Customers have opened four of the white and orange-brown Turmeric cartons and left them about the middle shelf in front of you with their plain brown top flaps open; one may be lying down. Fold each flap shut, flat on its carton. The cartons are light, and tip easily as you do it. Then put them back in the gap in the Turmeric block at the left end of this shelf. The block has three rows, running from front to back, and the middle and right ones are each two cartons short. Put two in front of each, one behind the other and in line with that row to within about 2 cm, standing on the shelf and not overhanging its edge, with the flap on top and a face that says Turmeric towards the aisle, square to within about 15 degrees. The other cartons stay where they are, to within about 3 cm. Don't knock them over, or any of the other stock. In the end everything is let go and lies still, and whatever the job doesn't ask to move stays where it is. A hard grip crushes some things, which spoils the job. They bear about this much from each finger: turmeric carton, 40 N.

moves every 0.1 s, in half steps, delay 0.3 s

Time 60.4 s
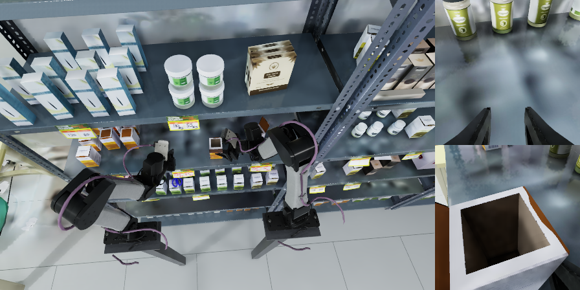C559 R495726382411539522526503597063 L446717372514542590599499485025

R500496504 L546514471499488510492
R500496504 L544514471499488510493
R500496504 L544512471501490510495
R500496504 L542512470501490510495
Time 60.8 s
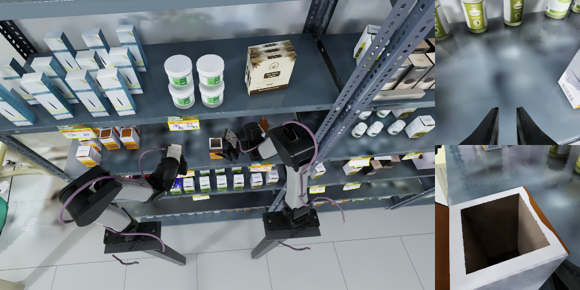C559 R495726382411539522526503597063 L459717368518542589598499480012

R500496504 L537512472501490510500
R500496504 L537512472501490510500
R500496504 L531512475503488510500
R500496504 L523514478503488512500
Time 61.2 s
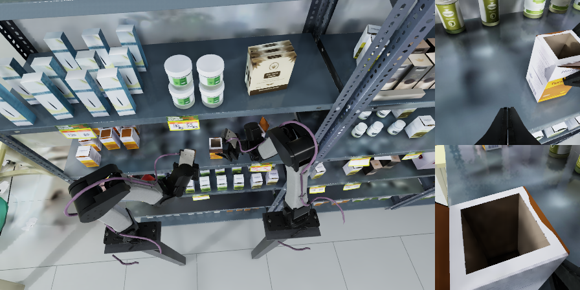C559 R495726382411539522526503597063 L473716362522541589597499476000

R500496504 L503516488503486512500
R500496502 L495514491503486512500
R500496502 L495514491503488512500
L499514490503490512500
